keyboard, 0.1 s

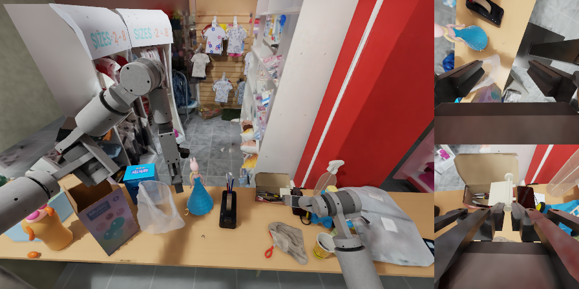R 341 686 519, 16 75 64, 98 -6 -18, 11. L -127 445 405, 6 100 -7, 28 -9 -96, 73. Base. Camera 814, 0 58 81, 100 0 0

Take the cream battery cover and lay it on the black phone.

R> d2 f3 w2 e2 x11
